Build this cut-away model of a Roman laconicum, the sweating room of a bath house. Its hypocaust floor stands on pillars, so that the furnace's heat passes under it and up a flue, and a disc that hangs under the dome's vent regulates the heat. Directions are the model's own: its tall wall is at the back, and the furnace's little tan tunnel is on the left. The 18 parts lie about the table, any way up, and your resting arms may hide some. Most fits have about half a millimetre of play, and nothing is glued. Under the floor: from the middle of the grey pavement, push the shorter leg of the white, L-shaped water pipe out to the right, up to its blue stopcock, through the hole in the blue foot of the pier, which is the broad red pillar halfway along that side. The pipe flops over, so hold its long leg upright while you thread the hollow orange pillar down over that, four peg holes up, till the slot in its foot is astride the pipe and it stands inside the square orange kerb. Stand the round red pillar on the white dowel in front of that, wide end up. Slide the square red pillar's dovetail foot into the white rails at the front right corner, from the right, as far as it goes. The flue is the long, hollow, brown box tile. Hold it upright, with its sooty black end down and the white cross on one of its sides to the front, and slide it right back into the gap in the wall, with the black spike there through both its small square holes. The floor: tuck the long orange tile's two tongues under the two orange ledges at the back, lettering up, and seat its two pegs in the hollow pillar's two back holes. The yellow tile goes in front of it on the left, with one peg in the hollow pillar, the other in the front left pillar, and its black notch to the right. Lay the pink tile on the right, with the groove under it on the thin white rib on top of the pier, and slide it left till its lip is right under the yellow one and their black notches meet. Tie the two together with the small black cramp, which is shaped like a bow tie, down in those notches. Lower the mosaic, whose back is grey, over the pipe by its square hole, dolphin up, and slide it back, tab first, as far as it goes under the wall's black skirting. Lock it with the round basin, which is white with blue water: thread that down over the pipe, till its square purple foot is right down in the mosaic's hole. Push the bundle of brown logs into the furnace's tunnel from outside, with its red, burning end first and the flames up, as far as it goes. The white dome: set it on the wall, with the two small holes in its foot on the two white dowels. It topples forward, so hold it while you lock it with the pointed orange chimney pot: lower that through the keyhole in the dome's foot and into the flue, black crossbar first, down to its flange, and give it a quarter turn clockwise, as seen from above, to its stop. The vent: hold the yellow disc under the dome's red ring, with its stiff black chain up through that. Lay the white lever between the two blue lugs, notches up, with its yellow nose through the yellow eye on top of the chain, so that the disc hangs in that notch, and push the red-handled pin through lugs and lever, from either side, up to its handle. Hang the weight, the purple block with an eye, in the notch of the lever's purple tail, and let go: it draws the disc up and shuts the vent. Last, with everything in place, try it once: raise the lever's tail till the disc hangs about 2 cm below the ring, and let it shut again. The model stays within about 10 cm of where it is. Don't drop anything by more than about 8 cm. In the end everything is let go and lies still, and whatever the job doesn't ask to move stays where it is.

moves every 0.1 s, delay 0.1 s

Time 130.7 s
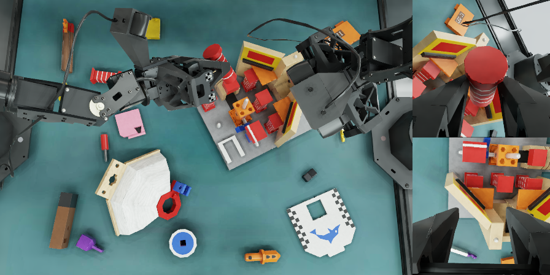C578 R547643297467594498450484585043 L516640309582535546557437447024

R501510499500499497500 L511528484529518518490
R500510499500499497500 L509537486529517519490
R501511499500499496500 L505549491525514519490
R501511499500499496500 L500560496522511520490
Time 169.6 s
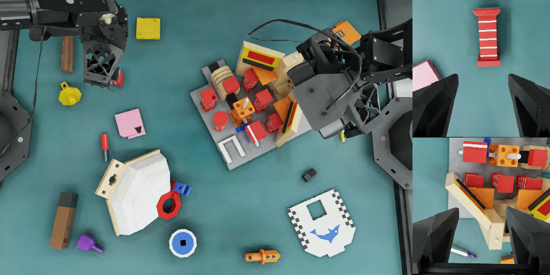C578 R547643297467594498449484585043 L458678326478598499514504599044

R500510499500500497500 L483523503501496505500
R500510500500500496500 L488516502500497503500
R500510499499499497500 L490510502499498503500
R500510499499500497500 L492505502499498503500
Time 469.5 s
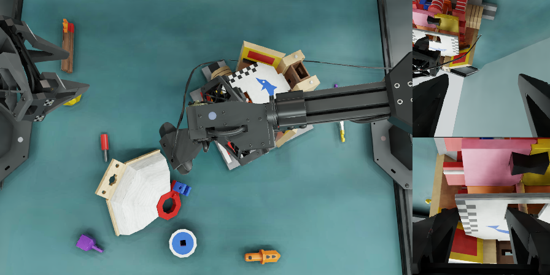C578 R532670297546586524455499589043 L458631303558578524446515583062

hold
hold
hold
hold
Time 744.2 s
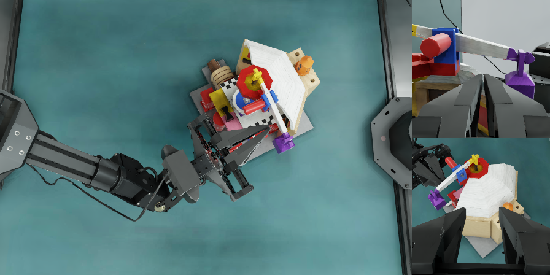C578 R574599302416553516521504598030 L535646288582473550552499414000

L510498506
L506498503
L505496500
L503496499
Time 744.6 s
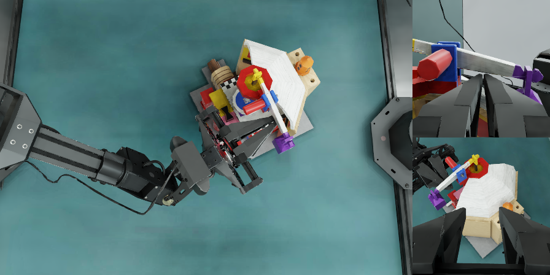C578 R574599302416553516521504598030 L538644290582473550552499414000

L502493499
L501492498
L501491499
L500492498
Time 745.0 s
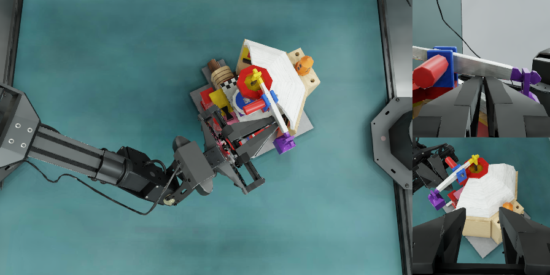C578 R574599302416553516521504598030 L538643290583473550552500414000

L500491499
L500492498
L500492498
L500493498
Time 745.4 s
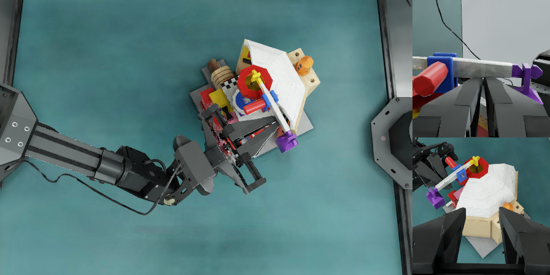C578 R574599302416553516521504598030 L538641290583474550552500414000

L499495498
L500495499
L500495498
L499495498
L500495498
L499495498
L500495498
L500495498
L500496498
L500496498
L499495498
L500495498
L500496498
L500496498
L500496498
L500496499
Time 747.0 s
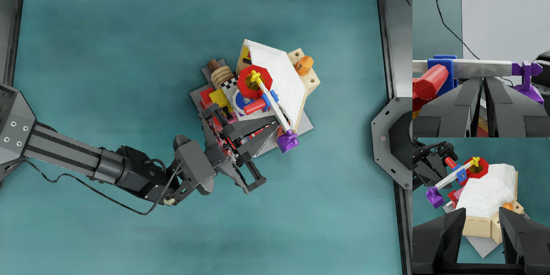C578 R574599302416553516521504598030 L538641290582474550552500415000

L500495498
L499497499
hold
hold
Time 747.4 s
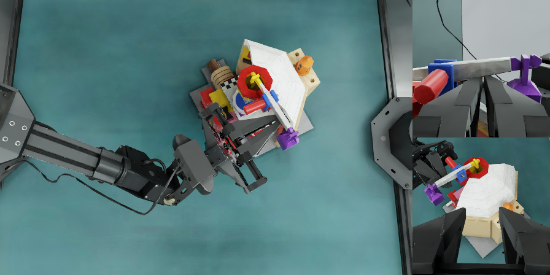C578 R574599302416553516521504598030 L538640290582473550552499415000

L500502499
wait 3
L500500500501500499500
L500498499
L500498500
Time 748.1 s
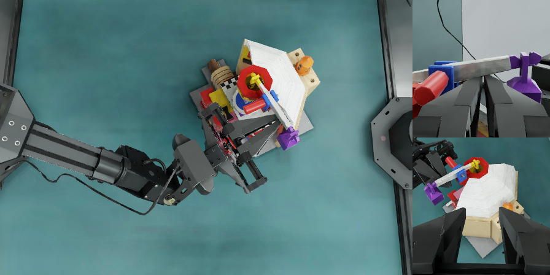C578 R574599302416553516521504598030 L538639290582472550552500415000

hold
hold
hold
hold
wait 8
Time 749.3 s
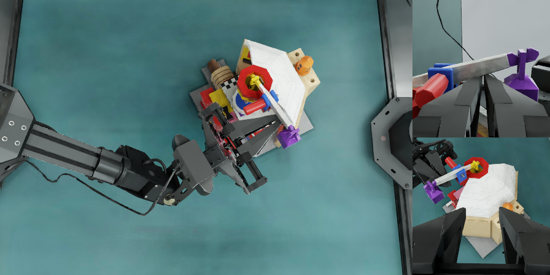C578 R574599302416553516521504598030 L538639290582472550552500414000

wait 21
L500503500
L500506500501499501500
L500508500
L501511500
L501514501
L501515500
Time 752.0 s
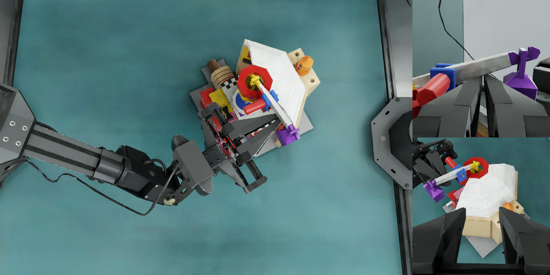C578 R574599302416553516521504598030 L538640290581471550553500415000

L501515499
L502516499
L502518499
L501519500
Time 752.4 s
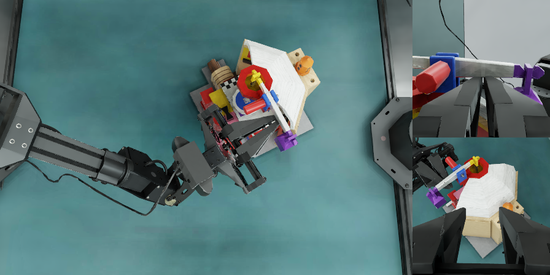C578 R574599302416553516521504598030 L538642290581471551553500415000

L490518492
L479520485
L471518478500501503500
L469511476500501503500
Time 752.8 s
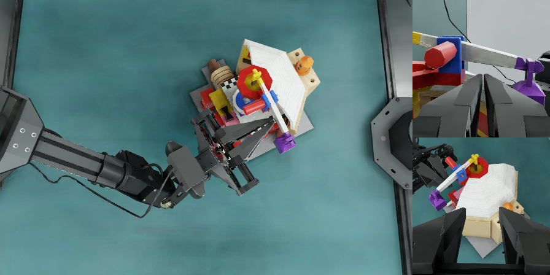C578 R574599302416553516521504598030 L533647287581471551553500415000

L477503483
L480500488
L482502491
L482502490
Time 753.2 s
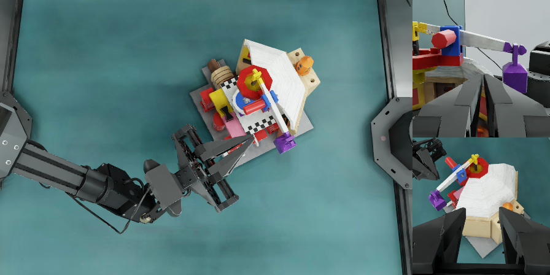C578 R574599302416553516521504598030 L526647282581472551553500415000

L484503490
L488502493
L490503495
L491502495
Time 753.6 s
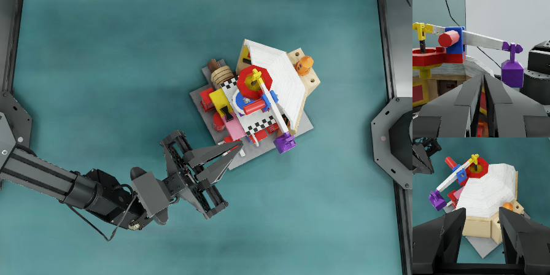C578 R574599302416553516521504598030 L522646280581472551553500415000

L491503494
L490503493
L490503493
L492503494
